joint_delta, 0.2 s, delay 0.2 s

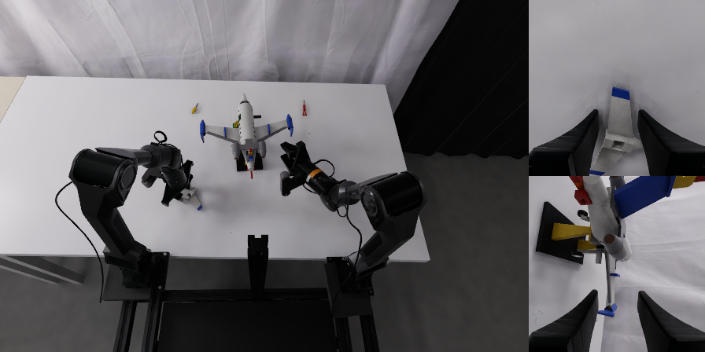R joints 16 95 -21 -15 -56 -80, 330 -101 154, 79 57 -23, 22 9 97, 43. L joints -17 101 -43 -2 36 -83, 252 231 14, 0 1 -100, 94 -35 0, 42. Camera -191 -29 918, 49 -1 -87, 2 -100 2

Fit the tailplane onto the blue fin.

R500500500500500500501 L499500501498498500458
